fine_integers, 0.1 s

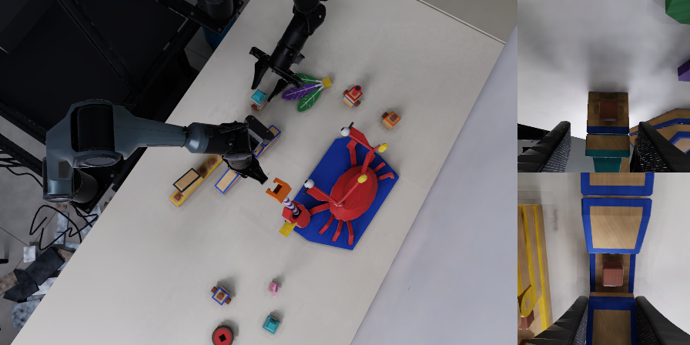R 295 -34 38, 0 2 -100, 99 -16 0, 31. L 232 168 39, -7 -76 -65, 100 -9 -1, 50. Camera 453 -195 964, -12 18 -98, 84 55 0
29536,-3387,3807,-23803,-20250,-204,3082,23223,16750,3932,17905,16450,-8374,5005

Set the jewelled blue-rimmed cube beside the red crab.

29532,-3393,3802,-23803,-20252,-188,0,23415,16332,3049,17906,16531,-8168,5134
